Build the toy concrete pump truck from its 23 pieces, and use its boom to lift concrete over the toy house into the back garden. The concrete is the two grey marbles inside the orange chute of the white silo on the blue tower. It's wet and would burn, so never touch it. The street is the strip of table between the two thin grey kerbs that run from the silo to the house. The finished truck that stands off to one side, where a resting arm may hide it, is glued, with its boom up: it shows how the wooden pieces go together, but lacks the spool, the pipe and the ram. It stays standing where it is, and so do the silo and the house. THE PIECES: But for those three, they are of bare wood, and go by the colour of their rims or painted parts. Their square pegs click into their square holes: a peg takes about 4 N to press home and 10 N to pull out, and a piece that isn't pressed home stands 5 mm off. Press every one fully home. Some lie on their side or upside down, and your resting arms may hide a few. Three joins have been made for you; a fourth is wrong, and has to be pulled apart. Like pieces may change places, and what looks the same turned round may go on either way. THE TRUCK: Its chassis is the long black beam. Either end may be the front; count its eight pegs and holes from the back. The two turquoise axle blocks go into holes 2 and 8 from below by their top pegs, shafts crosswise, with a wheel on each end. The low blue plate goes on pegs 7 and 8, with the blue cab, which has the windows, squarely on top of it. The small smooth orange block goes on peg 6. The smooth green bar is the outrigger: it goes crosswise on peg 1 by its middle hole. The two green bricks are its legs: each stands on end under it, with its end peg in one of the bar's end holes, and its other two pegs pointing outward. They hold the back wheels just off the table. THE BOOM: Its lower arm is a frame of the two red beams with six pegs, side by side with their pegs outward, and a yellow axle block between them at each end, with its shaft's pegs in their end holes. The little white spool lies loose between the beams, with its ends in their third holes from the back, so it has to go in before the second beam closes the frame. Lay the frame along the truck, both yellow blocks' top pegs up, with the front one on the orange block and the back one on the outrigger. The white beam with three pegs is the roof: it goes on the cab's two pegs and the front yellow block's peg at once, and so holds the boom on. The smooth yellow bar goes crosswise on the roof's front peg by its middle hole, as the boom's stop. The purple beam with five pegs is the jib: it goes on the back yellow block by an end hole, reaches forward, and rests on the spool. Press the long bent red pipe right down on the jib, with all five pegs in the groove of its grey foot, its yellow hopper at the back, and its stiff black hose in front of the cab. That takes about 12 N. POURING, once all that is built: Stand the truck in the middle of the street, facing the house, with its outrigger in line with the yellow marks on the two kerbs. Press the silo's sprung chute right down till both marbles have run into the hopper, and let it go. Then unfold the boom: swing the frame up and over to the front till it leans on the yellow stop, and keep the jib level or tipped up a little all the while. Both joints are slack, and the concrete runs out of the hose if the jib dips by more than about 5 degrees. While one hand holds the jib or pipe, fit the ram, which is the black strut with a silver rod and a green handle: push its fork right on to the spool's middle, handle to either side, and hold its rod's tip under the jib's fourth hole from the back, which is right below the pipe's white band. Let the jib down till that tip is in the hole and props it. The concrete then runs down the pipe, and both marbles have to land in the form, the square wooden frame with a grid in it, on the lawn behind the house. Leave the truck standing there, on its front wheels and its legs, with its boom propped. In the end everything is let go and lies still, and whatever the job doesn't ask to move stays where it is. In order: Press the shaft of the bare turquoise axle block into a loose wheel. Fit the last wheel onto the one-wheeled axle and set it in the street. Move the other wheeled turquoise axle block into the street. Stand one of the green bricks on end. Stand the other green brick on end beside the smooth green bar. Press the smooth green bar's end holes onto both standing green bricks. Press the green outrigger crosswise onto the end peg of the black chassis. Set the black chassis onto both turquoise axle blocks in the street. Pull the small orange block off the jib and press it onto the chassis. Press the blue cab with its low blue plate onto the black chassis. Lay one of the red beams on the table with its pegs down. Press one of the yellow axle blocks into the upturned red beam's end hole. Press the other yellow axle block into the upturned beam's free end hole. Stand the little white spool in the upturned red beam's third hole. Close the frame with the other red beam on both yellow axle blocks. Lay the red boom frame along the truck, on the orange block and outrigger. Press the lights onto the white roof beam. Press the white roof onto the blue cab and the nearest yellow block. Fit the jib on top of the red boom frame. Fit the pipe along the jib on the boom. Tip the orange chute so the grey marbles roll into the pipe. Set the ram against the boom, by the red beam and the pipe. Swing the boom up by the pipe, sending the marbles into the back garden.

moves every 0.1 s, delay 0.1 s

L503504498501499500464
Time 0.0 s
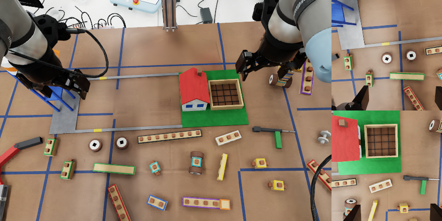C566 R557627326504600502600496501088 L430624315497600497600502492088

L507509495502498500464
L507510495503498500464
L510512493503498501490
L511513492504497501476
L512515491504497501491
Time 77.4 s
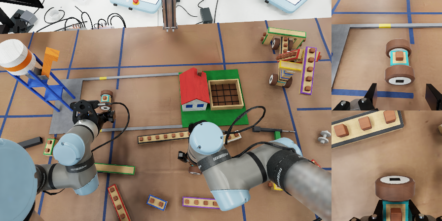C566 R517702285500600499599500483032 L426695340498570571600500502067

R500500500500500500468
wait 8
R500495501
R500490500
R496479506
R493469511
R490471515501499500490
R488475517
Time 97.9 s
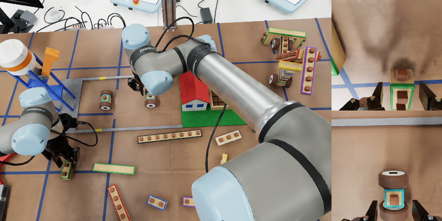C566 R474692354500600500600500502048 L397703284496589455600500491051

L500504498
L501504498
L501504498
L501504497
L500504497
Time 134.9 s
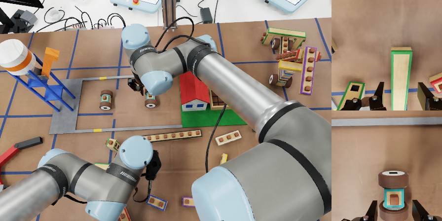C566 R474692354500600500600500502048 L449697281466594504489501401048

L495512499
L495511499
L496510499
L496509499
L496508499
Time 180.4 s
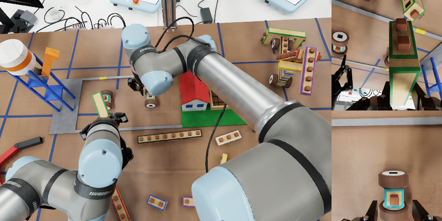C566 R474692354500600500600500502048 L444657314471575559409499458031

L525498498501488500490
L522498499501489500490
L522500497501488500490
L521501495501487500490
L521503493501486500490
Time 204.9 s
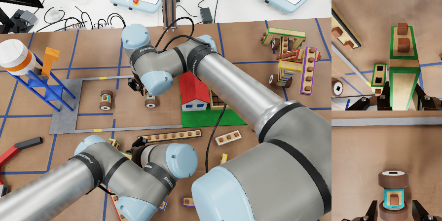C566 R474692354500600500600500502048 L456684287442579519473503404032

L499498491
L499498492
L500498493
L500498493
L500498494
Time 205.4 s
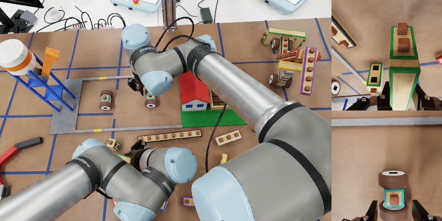C566 R474692354500600500600500502048 L455684285442579519473503404032

L500498494
L500499495
L500499495
L500499495
L500499495
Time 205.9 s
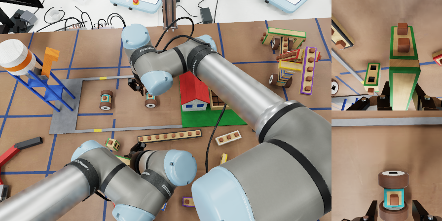C566 R474692354500600500600500502048 L455684283442579519473503404032

L500498495
L500498495
L500498495
L500499495
L500499495
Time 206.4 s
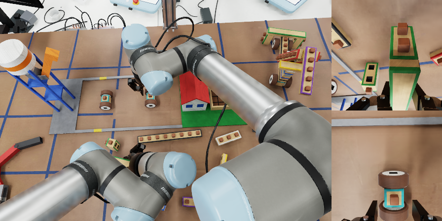C566 R474692354500600500600500502048 L455683282442579519473503404032

L501499496
L501499497
L501499498
L501499499
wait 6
L501500506500500499490
L502501512
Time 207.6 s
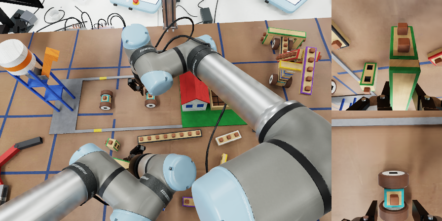C566 R474692354500600500600500502048 L455683281443580519473503404032

L503501514
L504501519
L504502521
L504502522499499499490
L504502523
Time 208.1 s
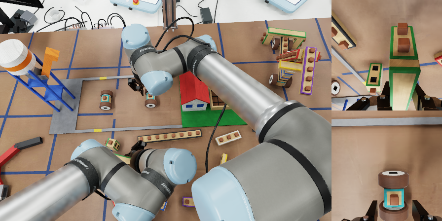C566 R474692354500600500600500502048 L456683285443580519473504404032

L504502522
L503502517
L503502516
L503502515
L503502515
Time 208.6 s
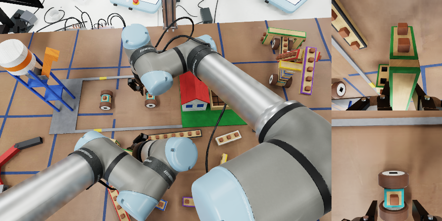C566 R474692354500600500600500502048 L457684290444581518474503404032

L502502515
L502502514
L502502513
L502502512
L501502511
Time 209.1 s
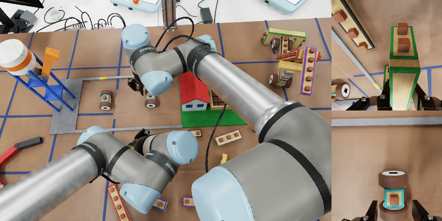C566 R474692354500600500600500502048 L458684294444581518474503404032

L501502510
L501503509
L500504507
L500504506
L500505505
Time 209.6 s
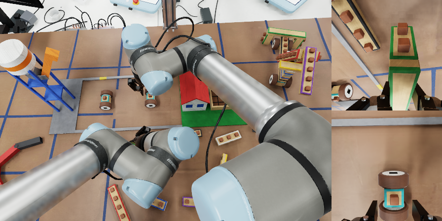C566 R474692354500600500600500502048 L459685297444581518474503404032

L500505505
L500504504
L500504504
L500503503
L500503503
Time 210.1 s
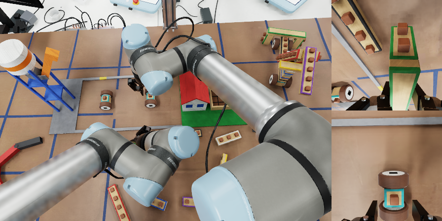C566 R474692354500600500600500502048 L459686297444581518474503404032

L499503502
L499503502
L499504502
L499504501
L499505501
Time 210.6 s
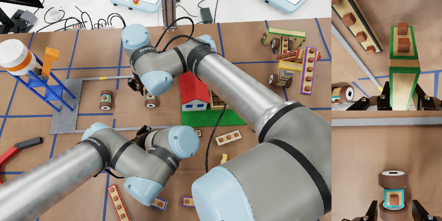C566 R474692354500600500600500502048 L459687298444581518474503404032

L499505500
L499504500
L499504500
L499504500
L499503500
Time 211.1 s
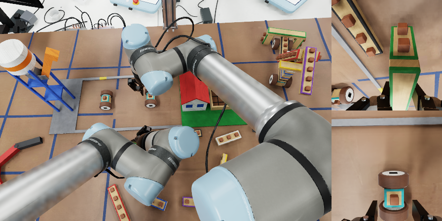C566 R474692354500600500600500502048 L459688298444581518474503404032

L499503500
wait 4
L499501501
L500502501
L500503500
L500503500
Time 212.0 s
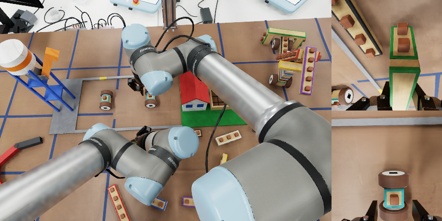C566 R474692354500600500600500502048 L459689298444581518474503404032

L500503500
L500503500
L500504500
L500504499
L500504499
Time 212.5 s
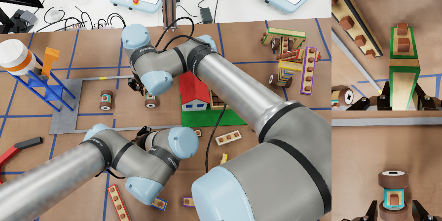C566 R474692354500600500600500502048 L459690298444581518474503404032

L500503499
L500504499
L501503499
L500500500
hold
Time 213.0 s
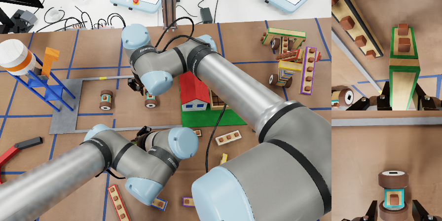C566 R474692354500600500600500502048 L459690299444581518474503404032

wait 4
L501501499
L501502499500500498490
L501502499500500497490
L501503499500499497490
L502503498500499497490
L502503498
L502502498
L502502499
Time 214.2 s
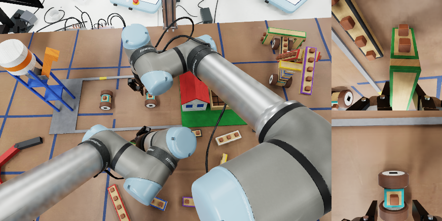C566 R474692354500600500600500502048 L458691299445582518474504403032

L501502499
L501502499
L501502499
L501502498
L501502498
L501502498
L502502498
L502502499500499498490
L502502499
L502503498
L502503498500499497490
L502503498
L502502498
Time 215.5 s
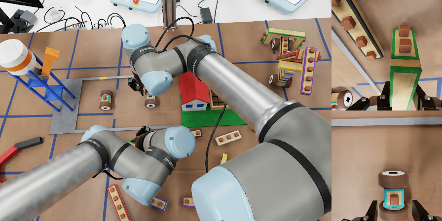C566 R474692354500600500600500502048 L459691299446582518475505403032

L502502498
L502502498
L502502498
L502502499
L502502499
L502502498
L502502498
L502502498
L502503498499499498490
L502504498499499497490
L502504498499499496490
L501504498500499496490
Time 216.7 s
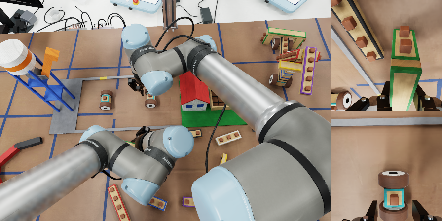C566 R474692354500600500600500502048 L459691299448583518476505403032

L501504498500499497490
L501503499
L501502499
L501502499
L501502499
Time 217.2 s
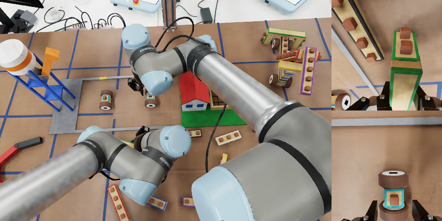C566 R474692354500600500600500502048 L459692298450585517477506403032

L501501499
L501501499
L501501499
L501498498
L501494498
L501487495
L500480492
L499480487
L499482484
L499487481
L498491479
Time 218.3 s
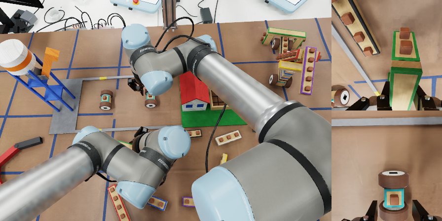C566 R474692354500600500600500502048 L458688296450585517477506403032

L499493480500500499490
L499494482
L499495483
L499496485
L499497486
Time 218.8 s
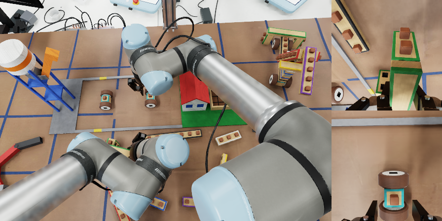C566 R474692354500600500600500502048 L457686290450585517477506403032

L499498487
L499498488500500499490
L500498489
L500498490
L500499491
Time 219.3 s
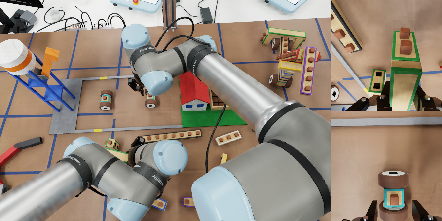C566 R474692354500600500600500502048 L456685287450585517477506403032

L500499492
L500499492
L500499493
L500498493
L501498494
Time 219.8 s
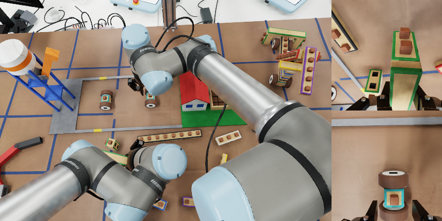C566 R474692354500600500600500502048 L456685285451585517477506403032

L501498495
L501499495
L501499495
L500499495
L500499495500500499490
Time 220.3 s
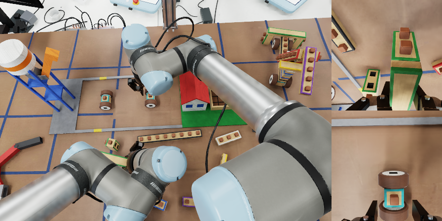C566 R474692354500600500600500502048 L456685283451585517477506403032

L500499495
L501499495
L501499495
L501499495
L501499496
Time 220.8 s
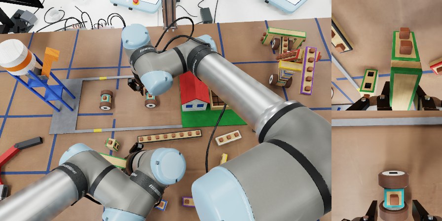C566 R474692354500600500600500502048 L456685282451586516477506403032

L501499497
L501499498
L501499499
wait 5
L501500506
L502501512
L503501514
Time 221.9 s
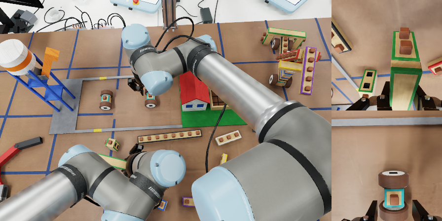C566 R474692354500600500600500502048 L456685281451586516477506403032

L503501519
L503501521500500499490
L503501523
L504502524
L504502523
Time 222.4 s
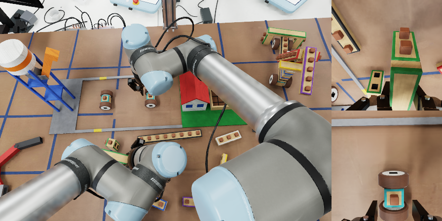C566 R474692354500600500600500502048 L457685286452586516477506403032

L503502518
L503502516
L502502515
L502502515499500500490
L502502515
